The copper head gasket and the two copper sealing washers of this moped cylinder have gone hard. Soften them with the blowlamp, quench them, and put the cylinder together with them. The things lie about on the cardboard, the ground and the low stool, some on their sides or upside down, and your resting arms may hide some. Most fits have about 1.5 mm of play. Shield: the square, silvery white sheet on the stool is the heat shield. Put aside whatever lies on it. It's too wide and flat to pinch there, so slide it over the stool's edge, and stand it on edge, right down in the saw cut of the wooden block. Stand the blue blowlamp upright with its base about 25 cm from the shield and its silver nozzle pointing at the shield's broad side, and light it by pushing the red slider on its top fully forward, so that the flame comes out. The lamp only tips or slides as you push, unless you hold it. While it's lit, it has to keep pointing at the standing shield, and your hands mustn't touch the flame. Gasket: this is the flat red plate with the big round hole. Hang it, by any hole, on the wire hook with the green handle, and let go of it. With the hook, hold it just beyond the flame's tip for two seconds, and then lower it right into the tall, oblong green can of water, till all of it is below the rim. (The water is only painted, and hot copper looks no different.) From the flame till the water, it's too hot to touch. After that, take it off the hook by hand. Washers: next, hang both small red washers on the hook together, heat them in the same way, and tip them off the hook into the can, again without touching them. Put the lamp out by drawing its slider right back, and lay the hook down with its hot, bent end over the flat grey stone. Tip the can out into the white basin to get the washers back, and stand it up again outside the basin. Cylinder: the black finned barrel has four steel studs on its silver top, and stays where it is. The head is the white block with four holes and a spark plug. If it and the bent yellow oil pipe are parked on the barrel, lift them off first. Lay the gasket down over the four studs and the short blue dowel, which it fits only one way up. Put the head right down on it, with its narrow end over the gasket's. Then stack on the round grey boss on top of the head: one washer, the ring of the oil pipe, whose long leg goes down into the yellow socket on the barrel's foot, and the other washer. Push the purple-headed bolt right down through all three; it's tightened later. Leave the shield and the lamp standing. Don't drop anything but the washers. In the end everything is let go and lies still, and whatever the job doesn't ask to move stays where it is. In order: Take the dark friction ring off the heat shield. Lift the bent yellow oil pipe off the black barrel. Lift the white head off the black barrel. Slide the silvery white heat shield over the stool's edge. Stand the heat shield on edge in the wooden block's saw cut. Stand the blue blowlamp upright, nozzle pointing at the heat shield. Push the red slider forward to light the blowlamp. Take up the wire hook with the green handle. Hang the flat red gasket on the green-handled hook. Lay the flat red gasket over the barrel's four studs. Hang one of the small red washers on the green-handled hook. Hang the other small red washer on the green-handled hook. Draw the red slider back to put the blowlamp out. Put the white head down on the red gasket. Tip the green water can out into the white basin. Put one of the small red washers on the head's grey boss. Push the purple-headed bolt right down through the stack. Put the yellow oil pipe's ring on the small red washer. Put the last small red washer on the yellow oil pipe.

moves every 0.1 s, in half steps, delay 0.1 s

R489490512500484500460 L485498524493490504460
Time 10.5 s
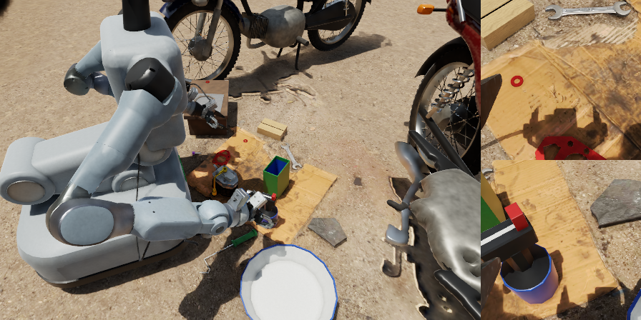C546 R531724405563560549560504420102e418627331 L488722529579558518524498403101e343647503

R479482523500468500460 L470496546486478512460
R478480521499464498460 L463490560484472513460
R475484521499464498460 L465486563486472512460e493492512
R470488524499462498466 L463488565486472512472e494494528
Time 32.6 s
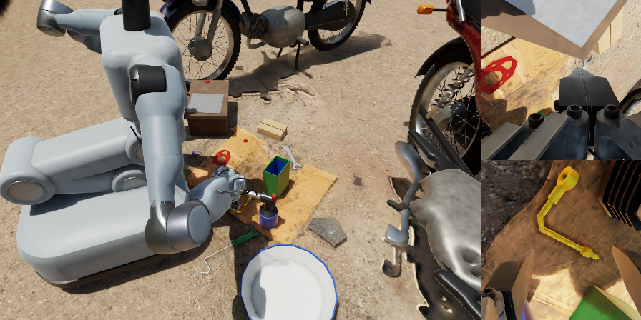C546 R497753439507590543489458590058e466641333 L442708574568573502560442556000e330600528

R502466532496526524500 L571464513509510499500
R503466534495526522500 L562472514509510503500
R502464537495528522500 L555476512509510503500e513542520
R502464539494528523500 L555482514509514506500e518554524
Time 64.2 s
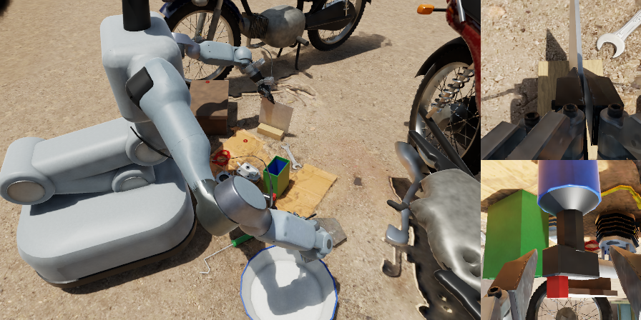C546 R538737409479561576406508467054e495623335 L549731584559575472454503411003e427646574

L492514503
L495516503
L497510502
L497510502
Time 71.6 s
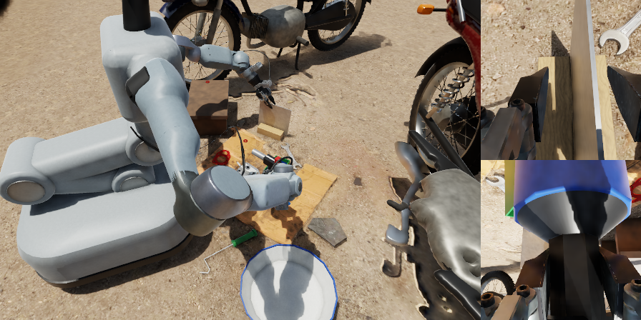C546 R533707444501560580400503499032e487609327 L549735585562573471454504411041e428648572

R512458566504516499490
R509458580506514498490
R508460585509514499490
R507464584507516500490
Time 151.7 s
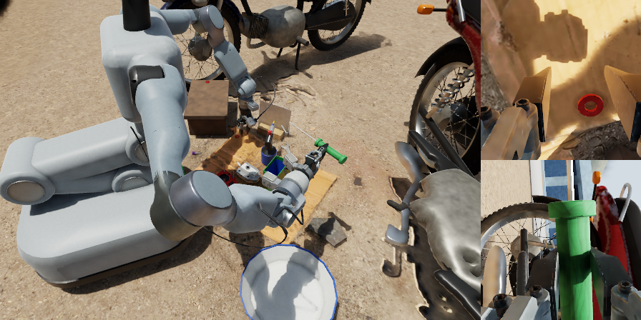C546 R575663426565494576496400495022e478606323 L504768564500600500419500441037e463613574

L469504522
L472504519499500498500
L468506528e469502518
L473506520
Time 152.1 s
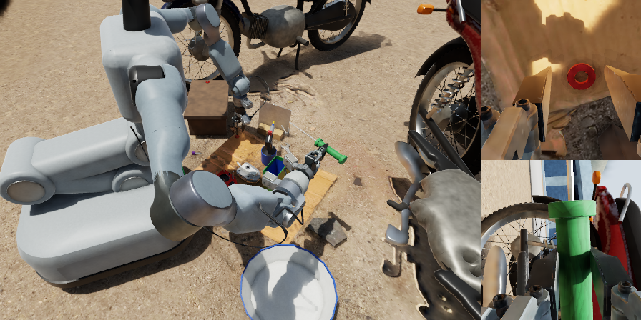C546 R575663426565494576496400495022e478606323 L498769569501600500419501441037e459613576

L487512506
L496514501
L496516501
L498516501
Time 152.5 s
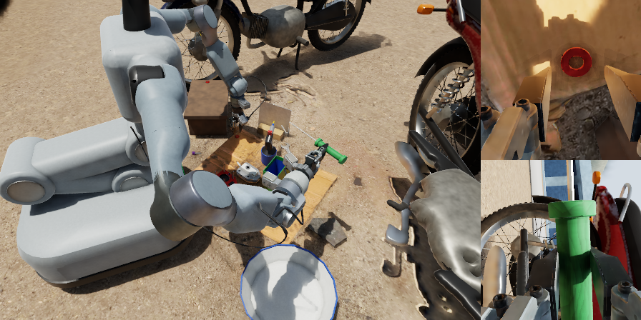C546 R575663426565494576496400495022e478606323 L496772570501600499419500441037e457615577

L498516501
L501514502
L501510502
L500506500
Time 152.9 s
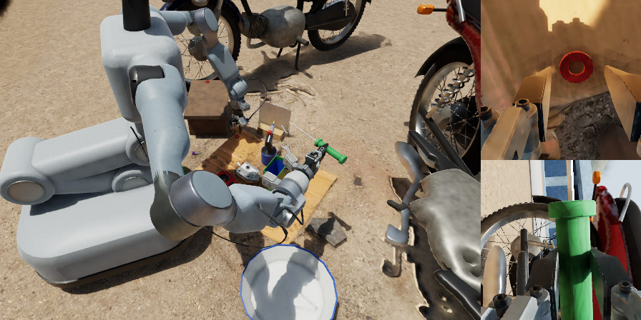C546 R575663426565494576496400495022e478606323 L496774570501600499419500441037e458617576

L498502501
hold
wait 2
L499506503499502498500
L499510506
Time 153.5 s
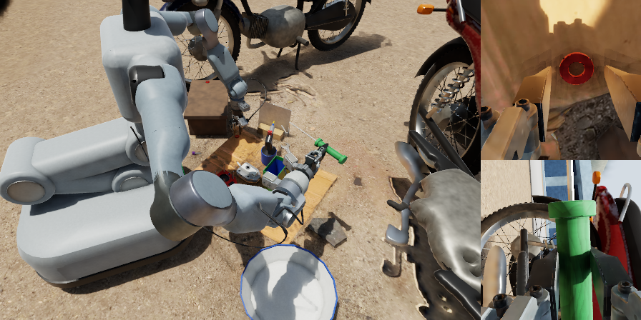C546 R575663426565494576496400495022e478606323 L497775570502600499419501441037e458618576

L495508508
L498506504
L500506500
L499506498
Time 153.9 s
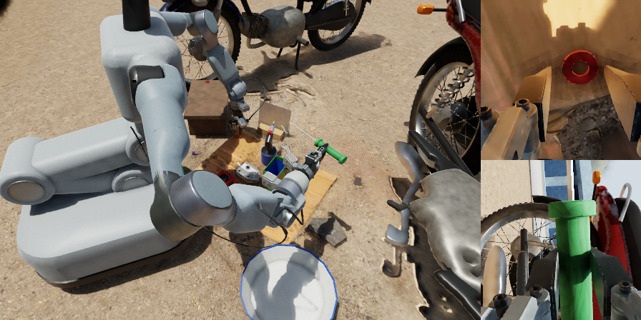C546 R575663426565494576496400495022e478606323 L496776571502600499419501441037e458619576

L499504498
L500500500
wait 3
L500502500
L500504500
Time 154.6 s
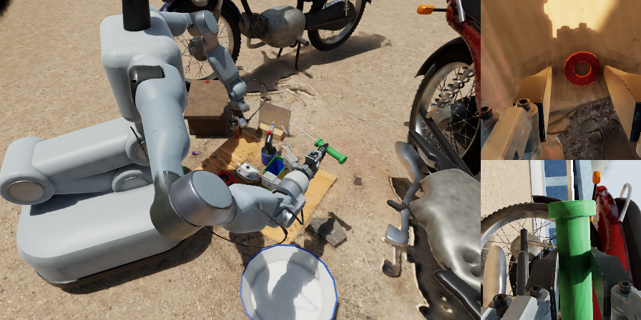C546 R575663426565494576496400495022e478606323 L497776571502600499419501441036e458619575

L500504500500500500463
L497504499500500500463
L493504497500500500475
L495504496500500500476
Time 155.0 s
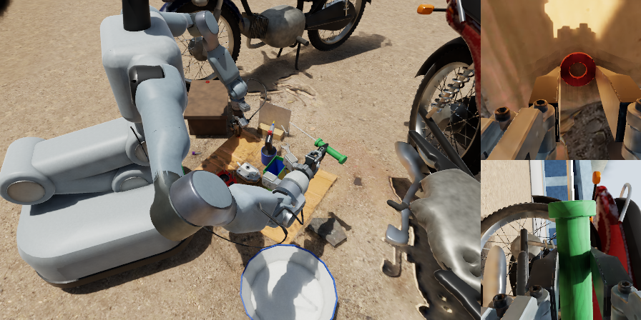C546 R575663426565494576496400495022e478606323 L497776571502600499419501441024e458619575

L495504496500500500476
L493504497500500500476
L493504497
L495504496
L495504496
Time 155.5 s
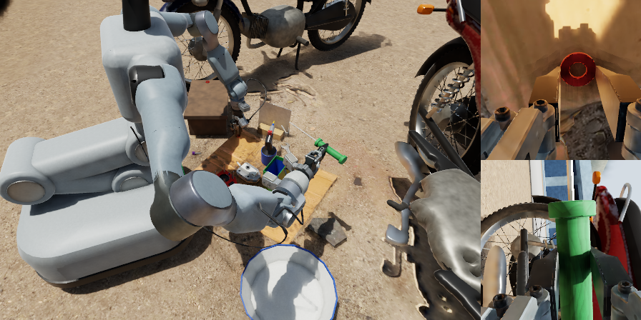C546 R575663426565494576496400495022e478608323 L497776571502600499419502441024e458619575

L493504497
L493504497
L495504496
L495504496
L493504497
R498510518 L493504497
R495518537503500501490 L495504496
R493522555507500503490 L495504496
R493526562 L493504497
R489528564504500502490 L493504497
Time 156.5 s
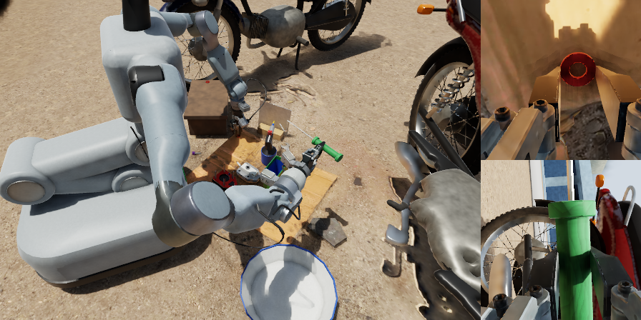C546 R573668435565494576497400494022e477618325 L497776571502600499419502441024e458619575

R489526564507500503490 L495504496
R491526566507500503490 L495504496
R492530565 L493504497
R492530565504500502490 L493504497
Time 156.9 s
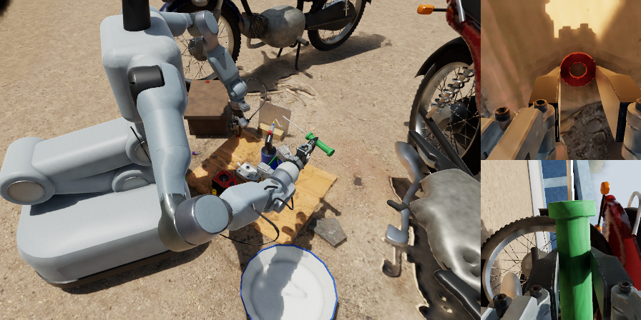C546 R571674448565492576499400491022e476632331 L497776571503600499419502441024e458619575

R492530565 L495504496
R491530563504500502490 L495504496
R491528563505500504490 L493504497
R492530565e492564546 L493504497
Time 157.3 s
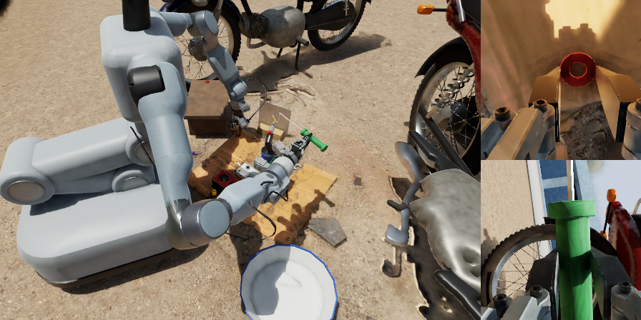C546 R569680461565492576501401488022e475645338 L497776571503600499419502441024e458619575

R492530565504500502490e491562549 L495504496
R494528561507502503490 L495504496
R493530562 L493504497
R491532563502500503490 L495474496
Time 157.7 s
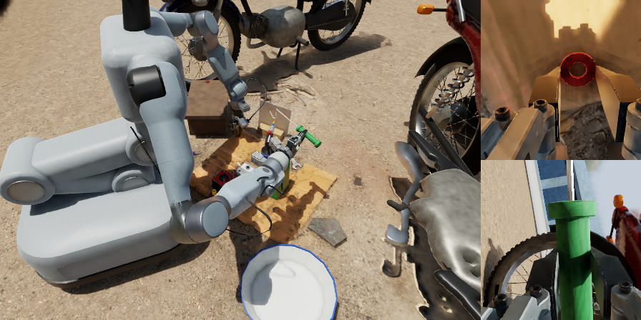C546 R568686474565491575502401486022e474656348 L497776571503600499419502441024e457618576

R492530560504500502490 L496444498
R493518540 L503448501497500499490
R494516535502500503490 L509448496492500495490
R498518537 L508438495491500494490
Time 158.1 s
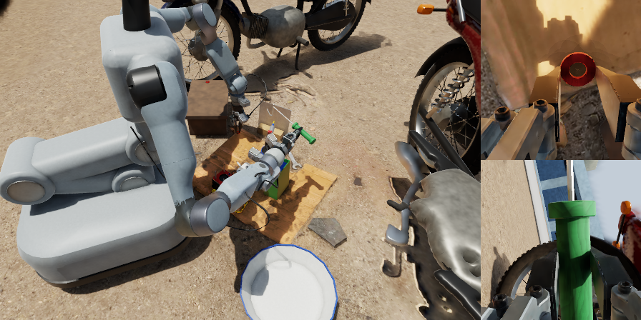C546 R566691484566490575504401484022e475663356 L497765571504600496419501441024e453610580

R492520546503498501490 L515426497490500492490
R494514528 L513454494494500494490e467474519
R496512527501500502490 L512454497493500493490e461480521
R495516537 L512440490487500492490
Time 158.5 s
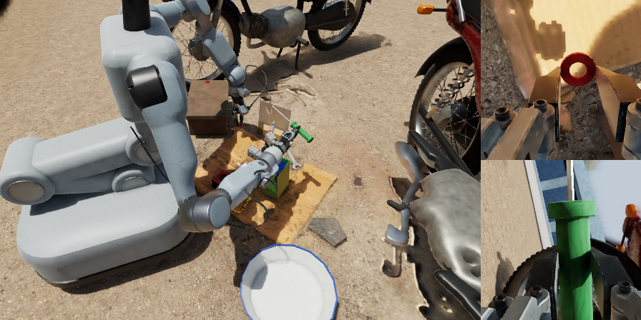C546 R566694489566490575504402483022e475666361 L499756570507599491419501441024e448604584

R491520549504500502490 L523426495486500490490
R495512529 L518454495493500493490
R496512527 L514454496493500493490
R497516535501500502490 L513440491487500492490
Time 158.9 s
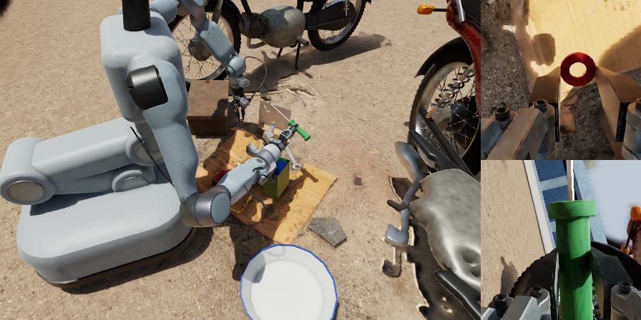C546 R565697496566490574505402482022e475670367 L502745568513598484419500441024e440598587

R490520547 L522426497485498488490
R494512530 L515454497493500493490e462490511
R497512528503500501490 L515454497493500493490e461494509
R495516537 L517440489487500492490
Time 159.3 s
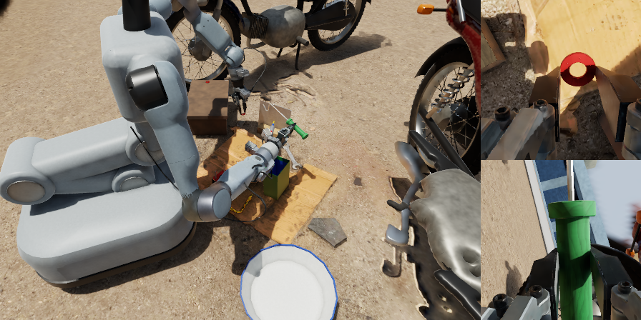C546 R564700503566489574506402480022e475672374 L505734568518595476419500441024e432595589

R490520547503498501490 L521426496488498489490
R494512528 L517452496493500493490
R497510521 L516454495492500491490
R496510527501500502490 L517440493489500490490
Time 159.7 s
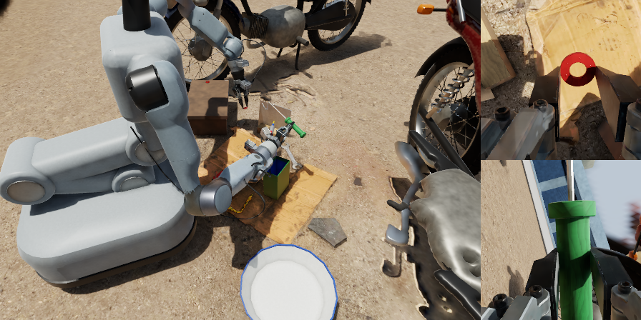C546 R563703509566489574507402479022e475674380 L508723566523592469419501441024e425592591

R491512534 L522426497486498490490
R494506520 L517452496490500492490e471502503
R500502507 L517456493493500493490e472504501
L521444484490500492490
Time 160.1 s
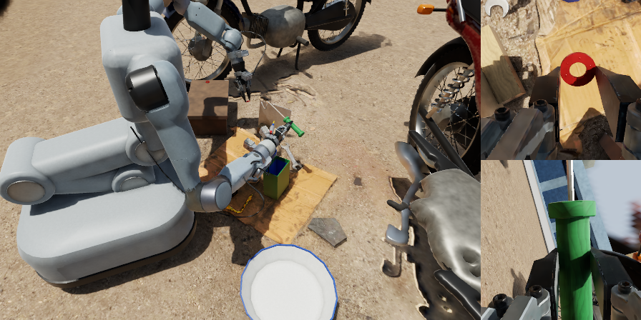C546 R562705513566489575508403479022e475675383 L511712566528588463419501441024e420591591

R499496503 L525436484489498490490
R498496504 L530452476493500493490
R498496504 L525472469
R498496504 L524478467
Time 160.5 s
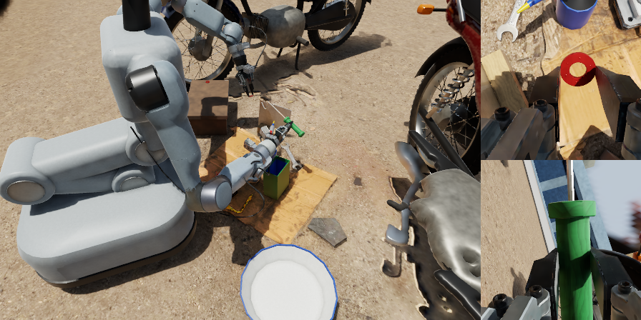C546 R562705512566489574508403479022e476675383 L516703561532585458420501440024e417591591

R498496504 L516486480
R498498504 L513490484
L512492485
L514490481e503506501
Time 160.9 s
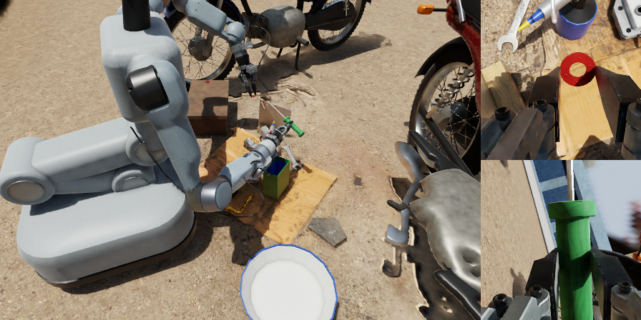C546 R562705513566489575508403479022e476675383 L518701557532585458420501441024e419590591

L512492485e500508500
L507496486
L506498487
L510496486
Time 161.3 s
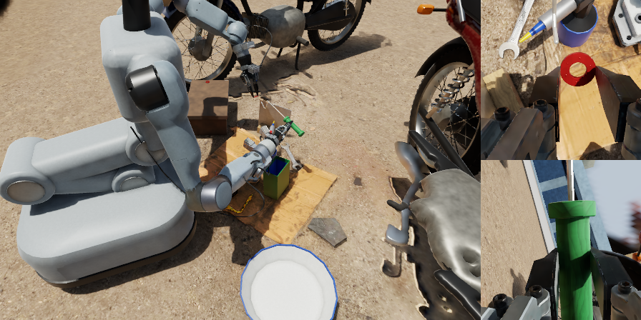C546 R562705513566489575508403479022e476675383 L521700555532585458420501441024e420591591

L508496487
L503498493
hold
hold
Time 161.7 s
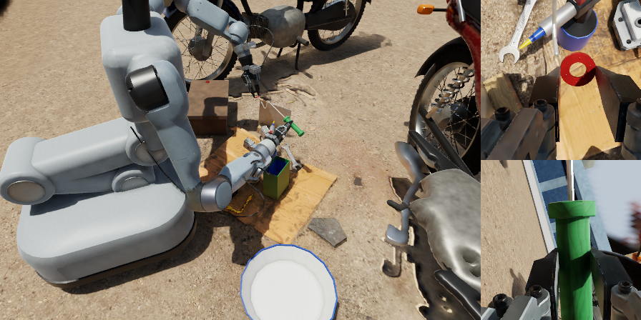C546 R562705513566489575508403479022e476675383 L521699554532585458419501441024e422591591

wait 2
L511506502
L522514505
L525520502
L522520500
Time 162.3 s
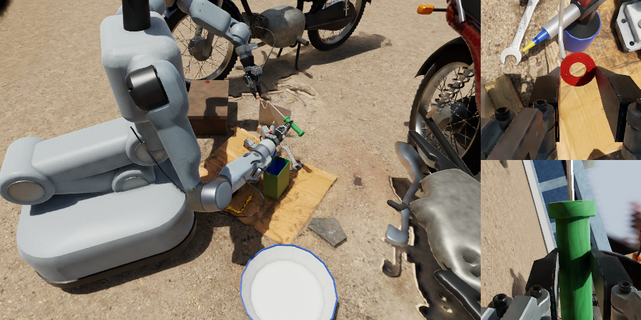C546 R562705513566489575508403479022e476675383 L525702554532585458419501441024e425591591

L515518497
L511514495
L507514493
L509512492
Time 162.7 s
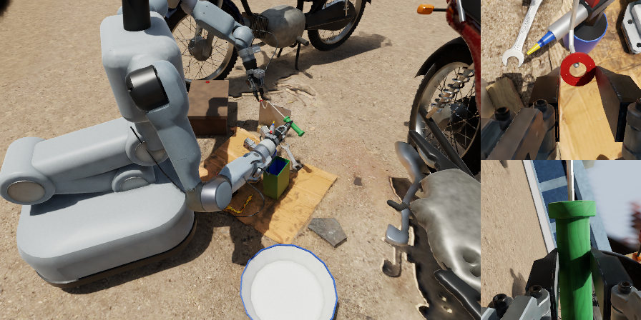C546 R562705513566489575508403479022e476675383 L527705552532585458420501441024e429592590

L509512492
L509512492
L507512493
L507510493
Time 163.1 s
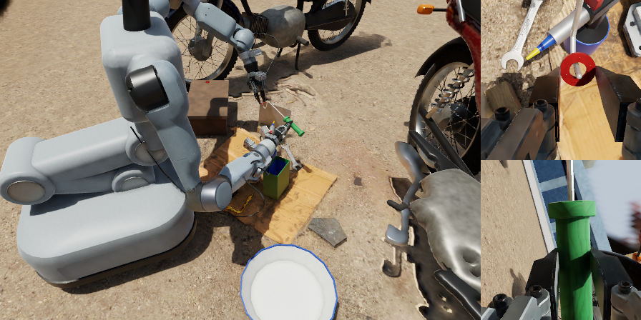C546 R562705513566489575508403479022e476675383 L528707551532585458420501441024e431593590

L510510493
L509510492
L506508494
L503504498
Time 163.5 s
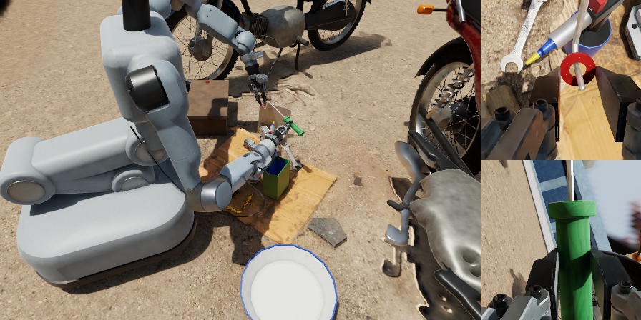C546 R562705513566489575508403479022e476675383 L530709549532585458420501441024e433594589

hold
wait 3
L500500500499500498514
L500500500499500498514
L498500501500498500512
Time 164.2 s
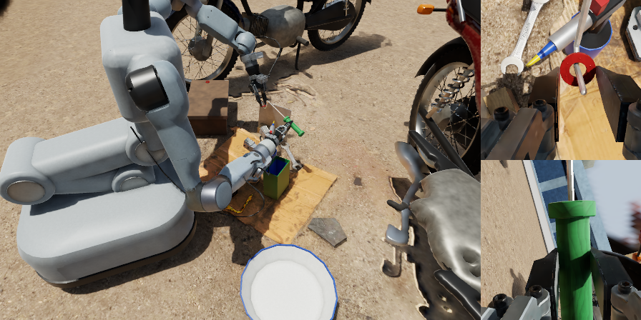C546 R562705513566489575508403479022e476675383 L530709549533585458419501441033e433594589

hold
hold
hold
hold
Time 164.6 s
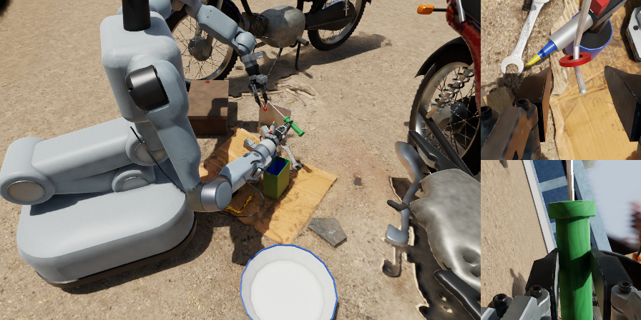C546 R562705513566489575508403479022e476675383 L530709549533585458420501440037e433595589

hold
hold
hold
hold
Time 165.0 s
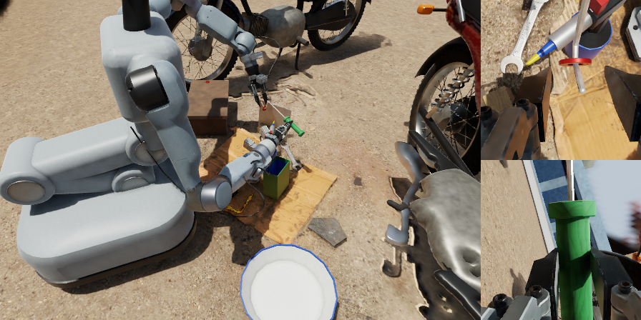C546 R562705513566489575508403479022e476675383 L530709549533585458420501440037e433594589

hold
hold
L488482515
L477464527
L469462540501500502500
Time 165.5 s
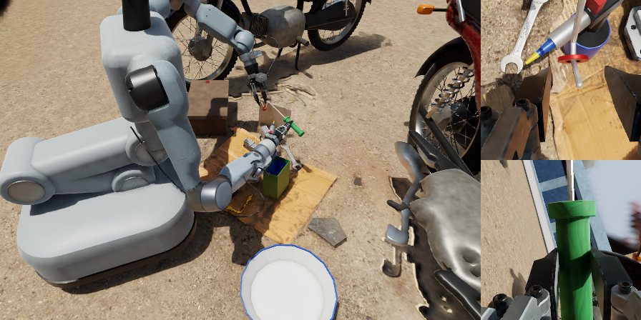C546 R562705513566489575508403479022e476675383 L528706552533585458420501440037e429593590

L464468540504502502500
L462488548507502503500
L459504551508502505500
L456512553509502506500
